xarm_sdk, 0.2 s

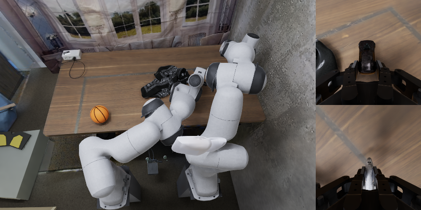R 574 -557 113, -9 7 -99, -64 -77 0, 14. L 614 -349 43, 55 -31 -77, -48 -88 0, 34. Camera -200 2 1129, 51 -3 -86, -8 -100 -1
right.set_servo_cartesian([573.7, -556.6, 112.9, -180.0, 6.4, -39.4])
right.set_gripper_position(142)
left.set_servo_cartesian([614.4, -349.2, 42.5, 179.7, -39.4, -28.8])
left.set_gripper_position(340)

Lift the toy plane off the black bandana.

right.set_servo_cartesian([572.5, -556.8, 113.3, -180.5, 6.5, -39.6])
right.set_gripper_position(0)
left.set_servo_cartesian([624.0, -350.8, 29.4, 180.4, -40.4, -28.6])
left.set_gripper_position(1)
